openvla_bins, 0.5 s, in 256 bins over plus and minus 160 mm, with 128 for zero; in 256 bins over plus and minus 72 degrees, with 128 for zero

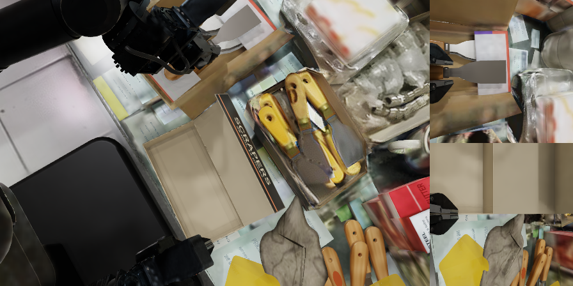R -22 177 880, 57 -15 81, 44 89 -14, 2. L -14 -170 910, 38 -14 91, 59 79 -13, 21. Camera 951, 0 -17 -99

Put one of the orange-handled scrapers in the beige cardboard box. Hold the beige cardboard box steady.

128 129 129 128 128 128 0 116 153 55 139 143 172 0
